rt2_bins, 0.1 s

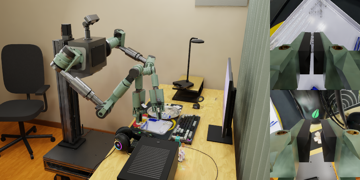R 463 -299 128, 1 0 -100, -33 -94 0, 12. L 550 -125 78, 26 -37 -89, -84 -54 -1, 3. Camera 943 -1674 859, -32 88 -34, 94 35 0

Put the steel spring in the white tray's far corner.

0 128 128 128 128 128 128 214 132 114 121 124 126 132 255
